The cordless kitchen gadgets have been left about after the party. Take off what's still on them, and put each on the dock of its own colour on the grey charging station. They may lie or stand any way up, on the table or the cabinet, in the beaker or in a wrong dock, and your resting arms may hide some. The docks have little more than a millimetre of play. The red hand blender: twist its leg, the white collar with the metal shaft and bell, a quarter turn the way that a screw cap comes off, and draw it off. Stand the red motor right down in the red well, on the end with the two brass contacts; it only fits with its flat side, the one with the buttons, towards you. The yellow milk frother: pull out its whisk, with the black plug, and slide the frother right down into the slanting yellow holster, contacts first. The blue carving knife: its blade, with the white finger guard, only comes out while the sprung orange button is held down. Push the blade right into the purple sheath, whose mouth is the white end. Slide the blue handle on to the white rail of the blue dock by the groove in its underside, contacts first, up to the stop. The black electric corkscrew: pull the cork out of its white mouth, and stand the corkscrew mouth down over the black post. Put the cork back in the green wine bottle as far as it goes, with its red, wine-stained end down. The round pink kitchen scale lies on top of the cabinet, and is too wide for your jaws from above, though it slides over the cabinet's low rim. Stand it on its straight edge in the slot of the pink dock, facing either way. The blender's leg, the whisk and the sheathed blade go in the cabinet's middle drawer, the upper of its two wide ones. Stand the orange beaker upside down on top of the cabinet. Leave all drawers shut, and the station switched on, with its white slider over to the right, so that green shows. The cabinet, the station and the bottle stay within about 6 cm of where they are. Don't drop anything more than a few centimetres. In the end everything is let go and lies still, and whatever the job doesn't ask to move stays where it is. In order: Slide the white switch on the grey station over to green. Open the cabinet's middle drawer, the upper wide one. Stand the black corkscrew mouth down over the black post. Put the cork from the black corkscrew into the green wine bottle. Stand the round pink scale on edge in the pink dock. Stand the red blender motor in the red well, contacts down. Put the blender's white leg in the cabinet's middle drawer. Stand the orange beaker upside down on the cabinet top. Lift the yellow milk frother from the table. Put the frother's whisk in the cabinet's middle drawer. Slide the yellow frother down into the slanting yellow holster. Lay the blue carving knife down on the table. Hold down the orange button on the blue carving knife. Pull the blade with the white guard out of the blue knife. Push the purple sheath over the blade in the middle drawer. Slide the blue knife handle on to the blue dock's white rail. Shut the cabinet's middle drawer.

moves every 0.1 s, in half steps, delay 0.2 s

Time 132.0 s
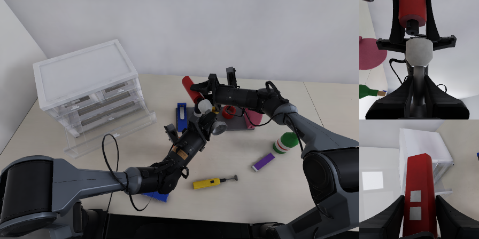C557 R515614353412529538529596493043 L529606322563491577479402506015

R498494501 L503502496
R500494500 L502504499
R500496500
hold
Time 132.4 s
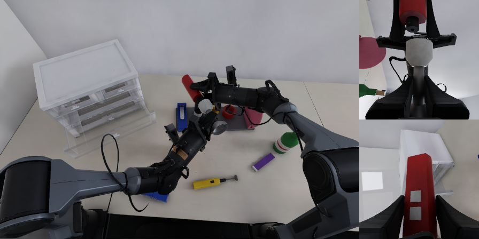C557 R515614353413529539529595493043 L529605322563492577479403507015

hold
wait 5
R509500504508496489490 L481508494498502508490
R519500510518492479490 L462516489494504517490
R524502510523488471490 L438528491493506529490
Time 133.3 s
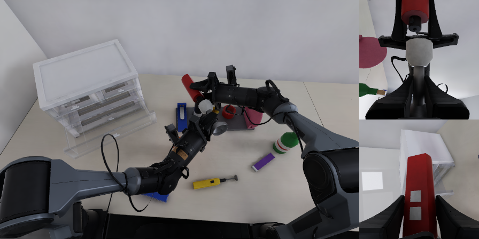C557 R515613353413530539530595495043 L529605322564493577479403508015

R528506510524488469490 L425540496491508537490
R523508505519490476490 L434540500493508533490
R519508501519488476490 L437542505493506533490
R521506500519488476490 L433544512492506534490
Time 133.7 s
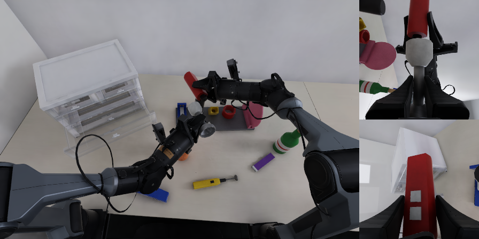C557 R518613355416538538544589508043 L518608321566506575494401514015

R518504499519488476490 L433544514492504534490
R520506498520488475490 L429546516490502535490
R520506496521486472490 L425546516491502537490
R519504497519488476490 L432542513492502534490
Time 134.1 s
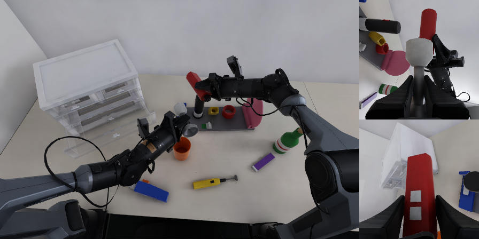C557 R521613355419545537554581520043 L507613324565520573510402518015

R520504496520486473490 L428540510491500537490
R520506496521484472490 L422538508489500538490
R518506495519486476490 L434532504491500533490
R518506492520486475490 L430532502489500534490
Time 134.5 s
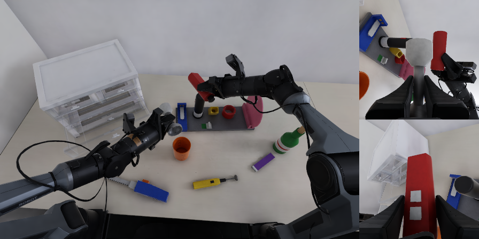C557 R523614355423552536563570533043 L494617326560535572527407523015

R518506492521486472490 L424532503488500536490
R518506495519486476490 L435528502490500531490
R515506494519486476490 L433526503489502534490
R514508492520484473490 L427524504489502534490
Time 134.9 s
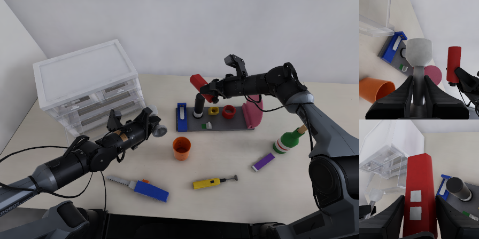C557 R526614353428559536569557545043 L482622327551550570543415530015

R512506493517486477490 L436520503491502530490
R513506495518484474490 L434524504489500529490
R515506494518484474490 L428526506487498530490
R513506495516484475490 L433524507489498529490
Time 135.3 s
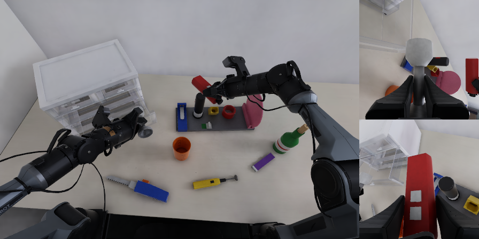C557 R528615352433564536571543555043 L471625327543562566556425534015

R516508496518484474490 L428524506490500531490
R517508498518484474490 L421524507489500534490
R517508498516484475490 L426524507490500531490
R518506499518484474490 L423520506488500532490
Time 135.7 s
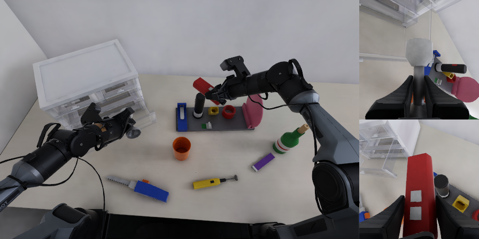C557 R531616351439570536570528565043 L459629329531572563567437539015

R518506499517484472490 L418518504486500533490
R515506498516484475490 L424516503484500529490
R518506499516484475490 L420514501482500530490
R518506499518484474490 L417510498481502531490
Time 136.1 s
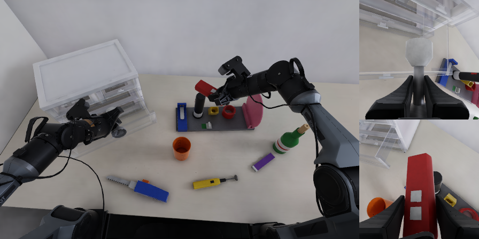C557 R534616351445575537567513573043 L446630329517578560576451542015

R519506501516484475490 L421508498482502530490
R517506502515484473490 L418508497482502530490
R519508506517484472490 L416510496482500530490
R519506506515484473490 L416510496482500530490
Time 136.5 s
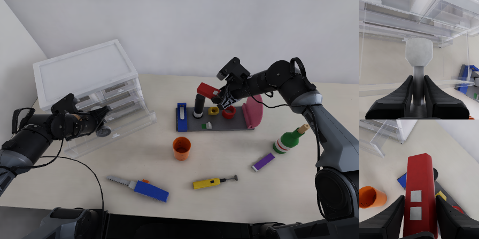C557 R536617350452579538560498580043 L433629329504584554583467545015

R519506506517482472490 L415520499482500530490
R522506506519480472490 L412530503482500530490
R517504506516484475490 L429532505486502524490
R521506509516482471490 L451546502488502516490
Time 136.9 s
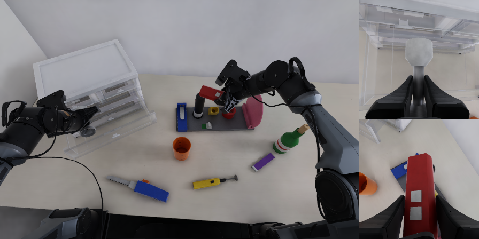C557 R539618349459582539550484585043 L419630329490587548587484547015

R524508510518478467490 L469560506492502511490
R526508513521474463490 L484574504494500506490
R527506515522472461490 L491584500
R528508517520474462490 L496576497
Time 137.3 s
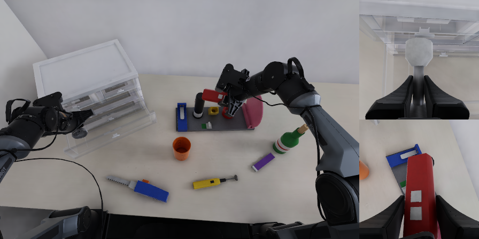C557 R542619349468586540535471589043 L412637330483588545588493546015

R528510519519474460490 L497568499
R528512521517472461490 L499548498
R528514521517472461490 L499532498
R527516524516472459490 L498520496497498499514
